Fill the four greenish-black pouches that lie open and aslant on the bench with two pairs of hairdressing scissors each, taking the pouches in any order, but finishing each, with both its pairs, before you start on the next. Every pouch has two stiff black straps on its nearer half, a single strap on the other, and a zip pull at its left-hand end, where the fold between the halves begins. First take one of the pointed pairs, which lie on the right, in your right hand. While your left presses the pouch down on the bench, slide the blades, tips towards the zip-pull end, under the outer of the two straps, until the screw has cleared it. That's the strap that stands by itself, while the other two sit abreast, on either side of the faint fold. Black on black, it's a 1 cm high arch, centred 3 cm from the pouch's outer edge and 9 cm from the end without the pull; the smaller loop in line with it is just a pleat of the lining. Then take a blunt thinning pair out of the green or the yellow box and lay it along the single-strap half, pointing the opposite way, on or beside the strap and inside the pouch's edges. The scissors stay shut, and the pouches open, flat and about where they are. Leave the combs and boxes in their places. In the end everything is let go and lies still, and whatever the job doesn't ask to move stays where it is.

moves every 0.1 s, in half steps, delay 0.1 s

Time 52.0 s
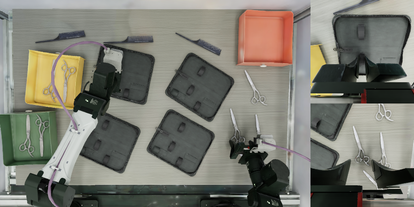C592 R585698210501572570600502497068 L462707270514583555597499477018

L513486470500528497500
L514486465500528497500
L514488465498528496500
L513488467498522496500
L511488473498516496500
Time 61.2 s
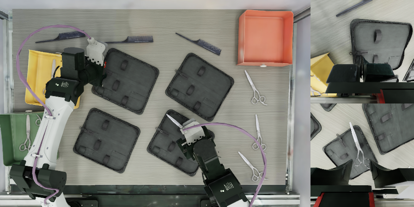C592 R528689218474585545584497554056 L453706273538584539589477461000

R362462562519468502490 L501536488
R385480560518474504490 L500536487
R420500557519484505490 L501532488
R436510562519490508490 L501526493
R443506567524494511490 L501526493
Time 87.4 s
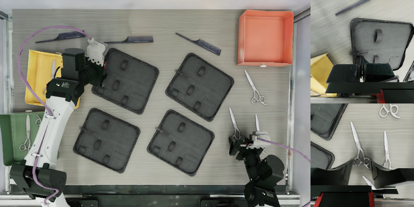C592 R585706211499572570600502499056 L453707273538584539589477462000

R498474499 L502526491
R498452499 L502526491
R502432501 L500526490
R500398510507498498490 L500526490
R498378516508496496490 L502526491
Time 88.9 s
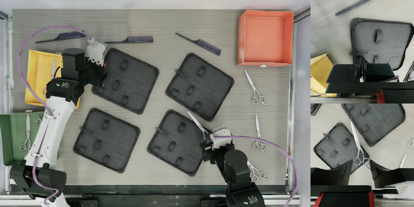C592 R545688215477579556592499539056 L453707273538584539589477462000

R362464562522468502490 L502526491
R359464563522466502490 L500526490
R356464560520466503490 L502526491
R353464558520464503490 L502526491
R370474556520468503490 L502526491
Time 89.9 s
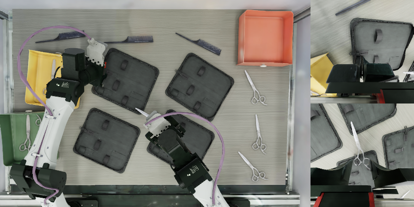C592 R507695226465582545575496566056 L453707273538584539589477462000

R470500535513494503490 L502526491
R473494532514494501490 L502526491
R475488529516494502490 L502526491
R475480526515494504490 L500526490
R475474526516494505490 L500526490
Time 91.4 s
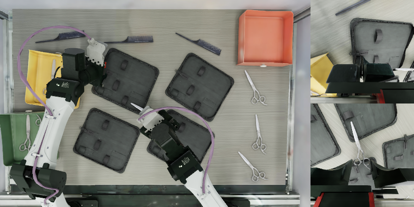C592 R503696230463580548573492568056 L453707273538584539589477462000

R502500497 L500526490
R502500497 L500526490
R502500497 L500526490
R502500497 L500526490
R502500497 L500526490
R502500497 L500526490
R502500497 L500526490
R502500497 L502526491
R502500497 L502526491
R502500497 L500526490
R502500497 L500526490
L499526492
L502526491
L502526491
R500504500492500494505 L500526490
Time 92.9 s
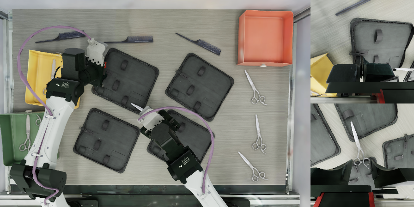C592 R503696230464580548573492568056 L453707273538584539589477462000

R499508502485502486500 L500526490
R496512505479502481500 L502526491
R495522506476502476500 L502526491
R505536494476502476500 L500526490
R512540484480502480500 L500526490
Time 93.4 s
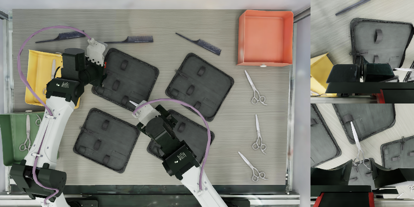C592 R501694233469585542573492568056 L453707273538584539589477462000

R513534480485502486500 L502526491
R508526486490502490500 L502526491
R502522494492502494500 L500526490
R500520497494502495500 L502526491
R494520501 L500526490
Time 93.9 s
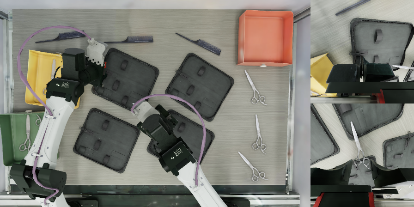C592 R503697231474589538573492568056 L453707273538584539589477462000

R490518503 L502526491
R486516505 L502526491
R482514506 L499526492
R478512508 L500526490
R477512510 L502526491
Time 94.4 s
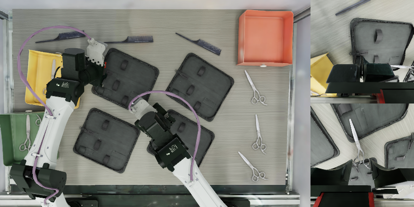C592 R500699232475590537573492568056 L453707273538584539589477462000

R477512510 L500526490
R477512513502500501500 L500526490
R473514515503500502500 L502526491
R469514517506500505500 L500526490
R460516522507500508500 L500526490
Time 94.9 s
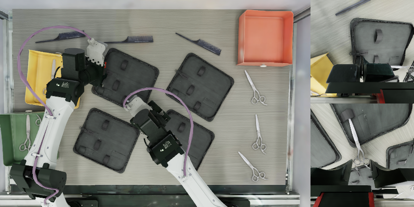C592 R497701234475590537573492568056 L453707273538584539589477462000

R453514527510498510500 L500526490
R450510532511498511500 L502526491
R449508533511498511500 L502526491
R459502526510500510500 L500526490
R471496521508500509500 L502526491
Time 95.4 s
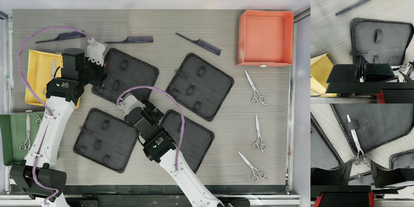C592 R489705237472588539572492569056 L453707273538584539589477462000

R483494515505502507500 L502526491
R489492514506502505500 L500526490
R490494513506500505500 L502526491
R491494511505500504500 L500526490
R491496511 L500526490
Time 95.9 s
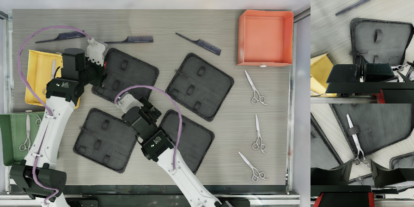C592 R488704238471587541573492568056 L453707273538584539589477462000

R494496508 L502526491
R495498506 L500526490
R496496505 L499526492
R498498503 L502526491
R498498503 L502526491
R499498502 L500526490
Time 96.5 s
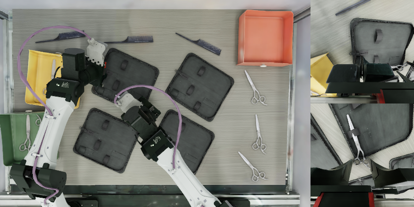C592 R488704239470586541573492568056 L453707273538584539589477462000

L500526490
L502526491
R495500503497502500500 L500526490
R489500504496502499500 L500526490
R485502506491504498500 L500526490
R487508500491504495500 L500526490
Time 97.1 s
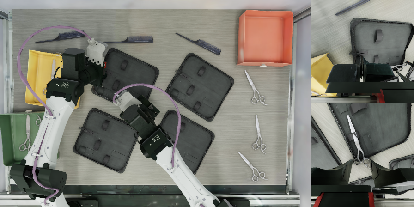C592 R486704240470586542573492568056 L453707273538584539589477462000

R491510495489502494500 L500526490
R493512492489502494500 L500526490
R495514493489502494500 L500526490
R491514495491502495500 L500526490
R487514497492500497500 L500526490
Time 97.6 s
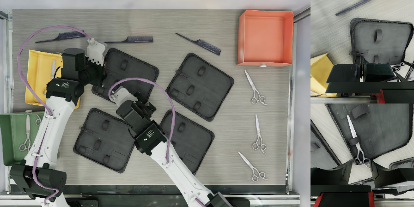C592 R483705243472588539574493567056 L453707273538584539589477462000

R492510494494500495500 L500526490
R495510491494500495500 L500526490
R493510492494500495500 L500526490
R495510491494500495500 L500526490
R493510492495500496500 L500526490
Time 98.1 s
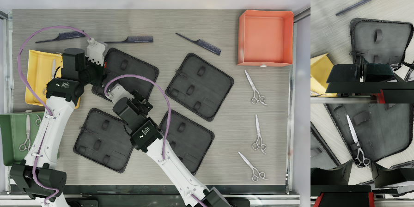C592 R480705244472588539574493567056 L453707273538584539589477462000

R492510491494500498500 L500526490
R493510492 L500526490
R488508496 L500526490
R482508496 L500526490
R481508498 L500526490
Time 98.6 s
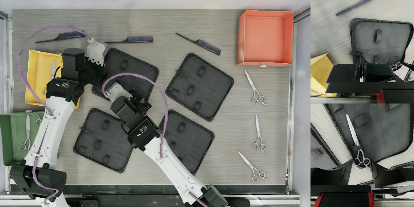C592 R479705245473588538574493567056 L453707273538584539589477462000

R488508496 L500526490
R491506495 L500526490
R492506497495498496500 L500526490
R488506499 L500526490
R488506499 L500526490
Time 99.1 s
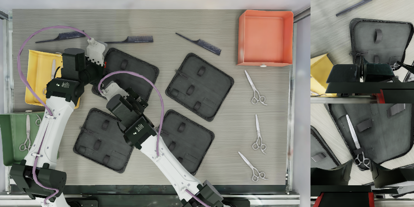C592 R477705246474589537573493568056 L453707273538584539589477462000

R483504502499494502500 L500526490
R479504507500490503500 L500526490
R474504510500488503500 L500526490
R474504510502488504500 L500526490
R470502515503486505500 L500526490
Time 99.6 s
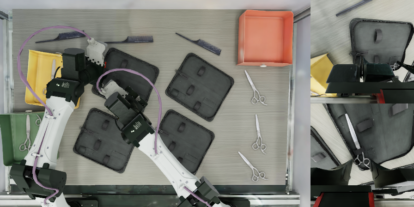C592 R476705246476591534573493568056 L453707273538584539589477462000

R467502520505484507500 L500526490
R462502523507482508500 L500526490
R462500523508482509500 L500526490
R463500522509484512500 L500526490
R463500522510486513500 L500526490
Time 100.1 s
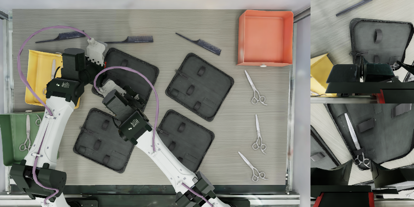C592 R476705246478592532570493571056 L453707273538584539590477462000

R463500522510488513500 L500526490
R463500522509490515500 L500526490
R463500522509490515500 L500526490
R463500522509490515500 L500526490
R463500522509490515500 L500526490
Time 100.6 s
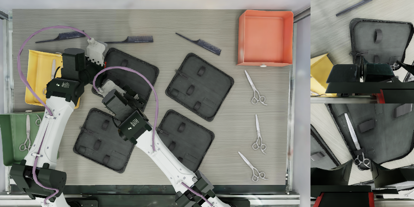C592 R476705246478592531569492572056 L453707273538584539590477462000

R463500522510490516500 L500526490
R481496511510492516524 L500526490
R500494500510492516524 L500526490
R504492495507492513519 L500526490
R510492490501494506500 L500526490
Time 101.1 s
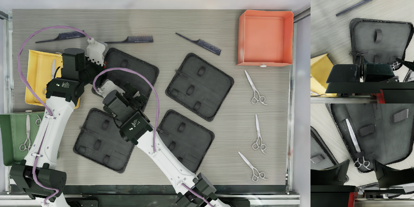C592 R475706247472589536568492573079 L453707273538584539590477462000

R503472492499494504500 L500526490
R506454489497494500500 L500526490
R521428473496494499500 L496508492
R534398463496494499500 L493490492
R561384474496500499500 L492466494
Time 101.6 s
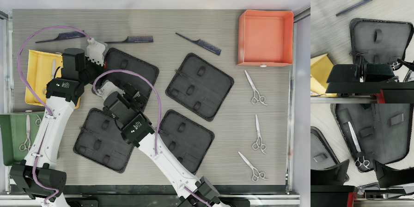C592 R474703247471588537568492573079 L453707273538584539590477462000

R584374487496506502500 L492442494
R628410496495512503500 L489394481
R671456499493520502500 L488352473
R703492497492524501500 L471330452503502502514
R696494503496524505500 L456302440508500503506
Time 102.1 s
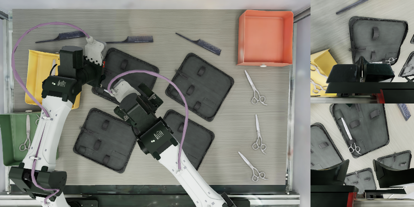C592 R496687247473588540576494565079 L452699269537587533590475464000

R677486504504520511500 L422324441513500505508
R667480504509518512500 L394364447517500508500
R665480500509516512495 L363420428513498513509
R667482501509516512495 L350466406506498515506
R669488498507516511495 L357476393508502516510
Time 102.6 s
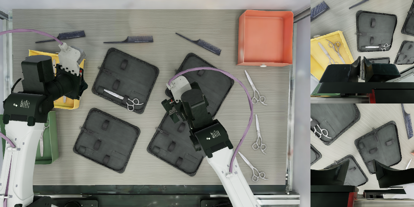C592 R531686250477585547587496549075 L435681256533587535592479466013

R670494493505516509500 L366460402517504514506
R668496489505516509500 L368446412525506514510
R664496489505514509500 L369446415526506515507
R662498487505514509500 L370454413523508516511
R661496486505514509500 L373464409519508515506
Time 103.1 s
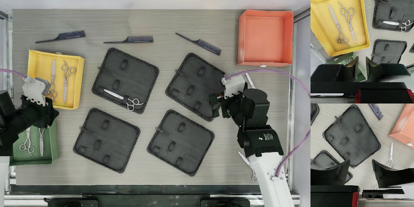C592 R567685253484582555595497532073 L408680235524589539594488469027

R658498484505514509500 L379482408517510514509
R656502482505512509500 L385498407516510512506
R639528484505510509495 L424544435514514508505
R624556491505508509495 L460582466513514505500
R572578495501500508500 L491588498515516504500
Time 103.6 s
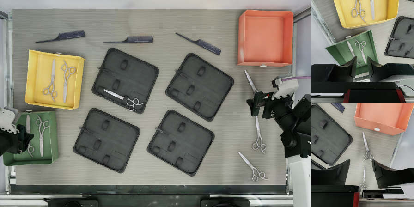C592 R600686253492578562599498515069 L387688217518590541596494471036

R529590495499494507500 L500572516516514502500
R495566491499490507500 L494532531519510502500
R481546485498490509500 L495504532519508502500
R482526484497492508500 L497488526514508501500
R484522482497492508500 L504484518511506499500
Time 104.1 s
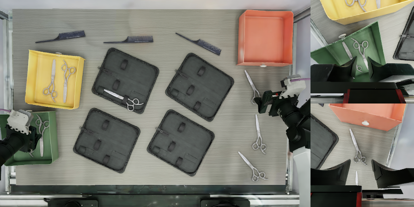C592 R607694254493577564599498513069 L387699217518588543594497467036

R483524479494492508500 L504486511507506498500
R482526478494492508500 L507486508507506498500
R484524478492494507500 L505488507505506497500
R488520480493496505500 L503488505504504498500
R493510489 L502490504
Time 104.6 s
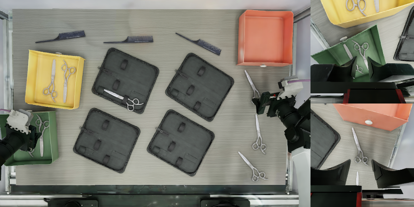C592 R605696253489577563599501516069 L388698218520587545593496465036

R496506492 L500490503
R498502496 L498490503
R499502494 L498490503
R499502494 L496490502
L496492502
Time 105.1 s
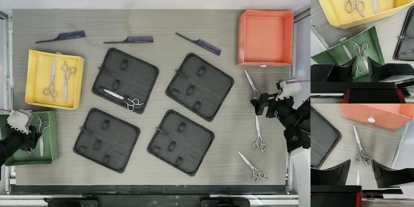C592 R604697252488578562599502517069 L388698219521587545593496464036

L497494500
L498496499
hold
hold
hold
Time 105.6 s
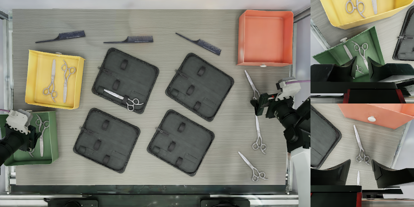C592 R604697252488578562599502517069 L388697219521587545593496464036

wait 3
L501524498
L504546495
L504556495
L506566489
L506564492
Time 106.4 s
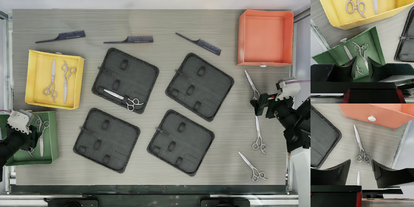C592 R604697251488578561599502517069 L388699219520586547593498464036

L504564495
L505554494
L505544491
L506534489
L507532488
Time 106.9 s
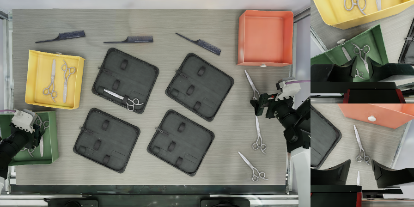C592 R604697251488578561599502517069 L388704220519586548593499464036

L508532486494500498500
L508532486492500497500
L508530486492500497500
L503520492
L502508497
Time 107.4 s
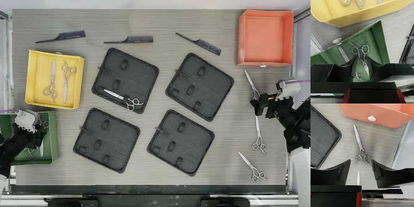C592 R604697251488578561599502517069 L388707218521587545593497464036

hold
hold
hold
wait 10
L500502497500500500463
L500502497500500500463
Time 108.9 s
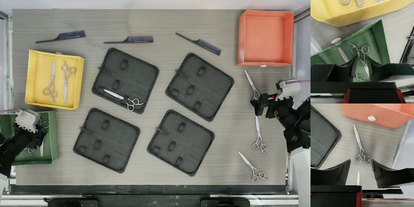C592 R604697251488578561599502517069 L388707218520587546593498464024

L501502496500500500476
L502502497498500499478
L502502497498500499478
L502502497498500499478
L502502497
L502502497
L502502497
L502502497
L502502497
L502502497
L502502497
L502502497
L502502497
L502474497
L501446496
L501416496
L498388499
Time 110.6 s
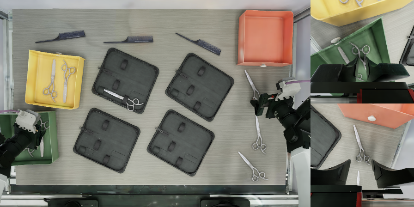C592 R604697251488578561599502517069 L390707216522588542593493464023

L492358514509500505490
L488342521512500507490
L518346539515490504490
L549356554512480501490
L594398578512462497490
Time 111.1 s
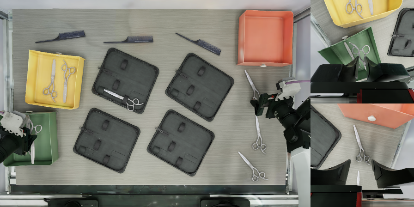C592 R604697251488578561599502517069 L391687218521588543594494467023

L622430601513450493490
L631454615519436492490
L624460630523426493490
L617464645529418495490
L616464657532416495490
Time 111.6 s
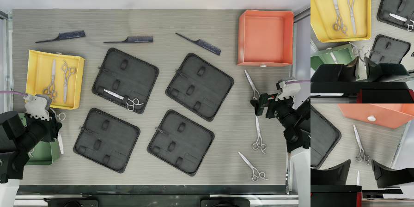C592 R604697251488578561599502517069 L420686231513589543599490491023

L618456664538416494490
L621450663541416494490
L624448663543416493490
L626448657543416493490
L623460647541420494490
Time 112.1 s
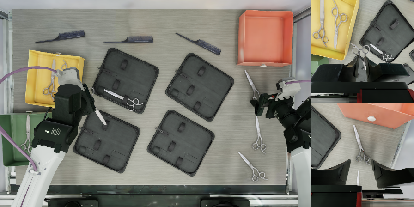C592 R604697251488578561599502517069 L448689255494585552595490529023

L616472634536424496490
L591500607531438496490
L569522584527450498490
L540528556520464500490
L525518553520474500490
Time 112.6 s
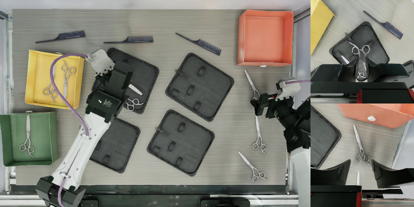C592 R604697251488578561599502517069 L469701272478581554583487554023

L516484548523482500490
L510456543524488498490
L509440540525492497490
L508442539524494498490
L509442537524494498490
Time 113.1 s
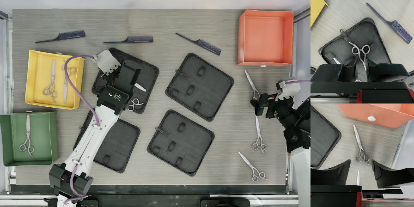C592 R604697251488578561599502517069 L469706273474581552580487559023

L509442537524494498490
L508446535521496499490
L509456527517498498490
L506470518511500499490
L502484507
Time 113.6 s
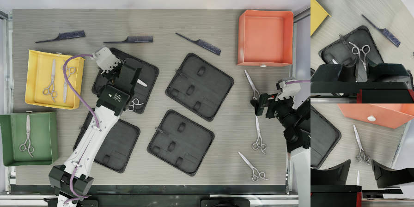C592 R604697251488578561599502517069 L470700278473576559579482559023

L500490500
L500492497
L500492497
L500494497
L500494497
L500494497
L500494497
L500494497
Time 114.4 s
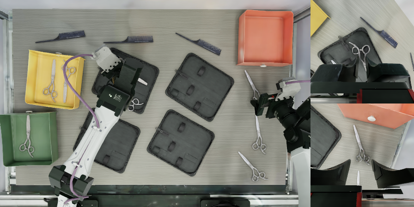C592 R604697251488578562599502517069 L470700278473575560579481559023

L498496496
L498500496
L499506494
L499510494
L500510497
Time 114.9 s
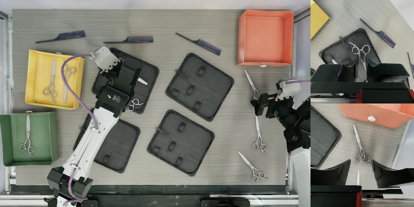C592 R604697251488578562599502517069 L470698278473575560579481559023

L501506498
L501504498
L500504500
L500518503498496499490
L501534506498492499490
L501542506498492499490
L501550506498492499490
L499550504498492499490
